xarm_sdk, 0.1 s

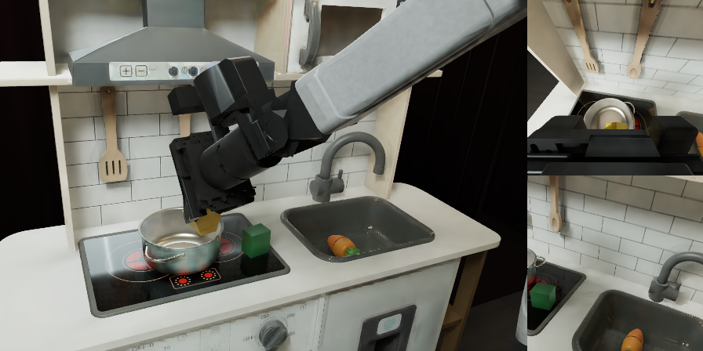R 415 170 85, 80 15 -59, 19 -98 0, 36. Camera -115 347 387, 82 -42 -39, -43 -90 6
arm.set_servo_cartesian([415.2, 170.4, 84.9, 179.8, -54.1, 10.9])
arm.set_gripper_position(418)

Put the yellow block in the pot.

arm.set_servo_cartesian([426.8, 178.0, 98.8, 181.3, -57.3, 10.1])
arm.set_gripper_position(0)
